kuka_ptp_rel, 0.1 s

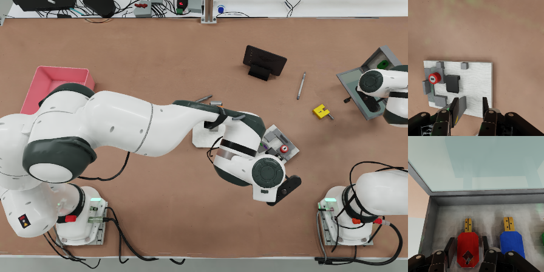R joints -3 -8 -10 -154 -95 136 -42, 431 -756 185, 29 -76 -58, 94 35 0, 42. L joints -58 34 -33 -98 45 134 30, 109 -187 166, 25 -22 -94, -57 75 -33, 36. Camera -96 30 1036, 36 0 -93, 0 -100 0

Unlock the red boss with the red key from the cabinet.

R: PTP_REL {A1 0.01, A2 -0.08, A3 0.00, A4 -0.06, A5 0.02, A6 -0.02, A7 -0.02}
R: GRIP(41.9)
L: PTP_REL {A1 -0.13, A2 -0.06, A3 0.13, A4 0.00, A5 -0.13, A6 0.00, A7 0.06}
L: GRIP(35.8)
